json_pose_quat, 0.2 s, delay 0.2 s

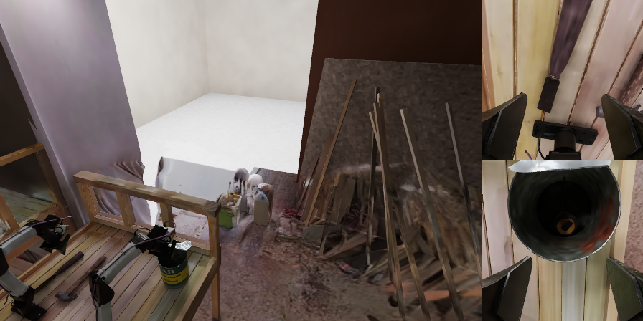R 401 -375 264, 62 1 -78, 3 -100 0, 87. L 264 336 169, 32 7 -95, 20 -98 -1, 86. Camera -380 -1108 1363, 84 30 -45, 34 -94 0
{"right": {"position": [0.401, -0.375, 0.264], "rotation": [0.002, -0.944, -0.014, -0.330], "gripper": 0.087}, "left": {"position": [0.264, 0.336, 0.169], "rotation": [0.019, -0.981, -0.099, -0.164], "gripper": 0.086}}

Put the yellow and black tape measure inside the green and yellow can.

{"right": {"position": [0.397, -0.371, 0.280], "rotation": [0.009, -0.935, -0.023, -0.355]}, "left": {"gripper": 0.087}}
